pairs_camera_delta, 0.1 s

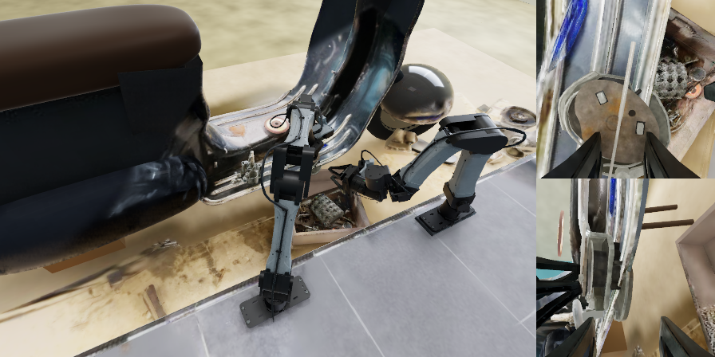R 237 -18 991, -67 -35 65, 31 66 68, 45. L 158 -88 1001, 31 45 84, 59 60 -54, 31. Camera 769, 0 -65 -76

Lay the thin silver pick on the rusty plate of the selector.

R: rotation rx=+0.0 ry=+0.0 rz=+0.1 grip=+1 | L: position x=-22 y=-28 z=-61 rotation rx=+5.3 ry=+5.1 rz=-4.6 grip=+1
